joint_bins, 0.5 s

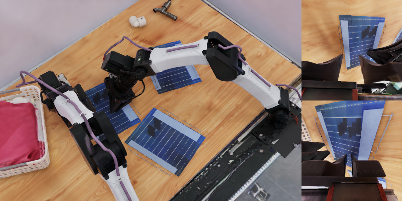R joints 38 138 113 -34 -5 53, 417 81 21, 33 39 -86, -16 -88 -46, 16. L joints -8 124 97 -42 21 -2, 451 178 40, 27 -41 -87, -21 -91 36, 59. Camera -190 460 1186, 39 -36 -85, -68 -74 0

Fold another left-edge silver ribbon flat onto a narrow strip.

128 128 127 128 128 128 45 128 129 130 120 127 128 167
